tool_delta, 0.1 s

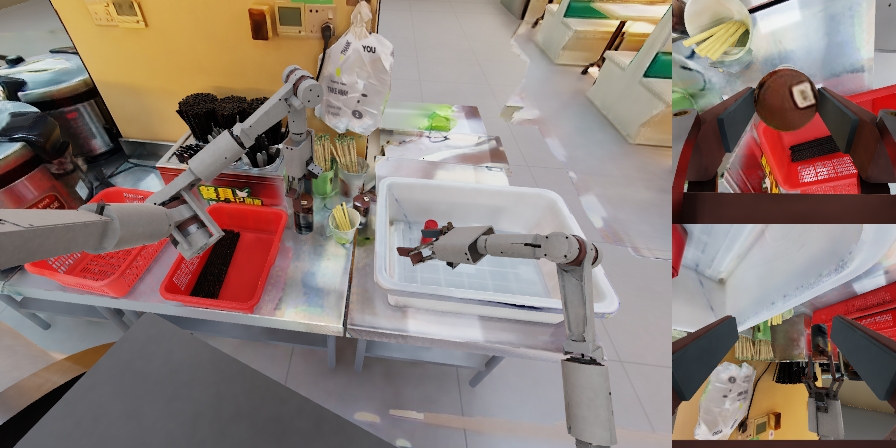R 179 573 485, -49 65 58, -77 0 -64, 77. L -84 573 628, -1 100 -1, -39 -1 -92, 54. Base. Head 26 47. Camera 804, 0 73 69, 100 -1 0

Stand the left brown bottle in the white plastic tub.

R479512527501499500501 L535492466501501500459
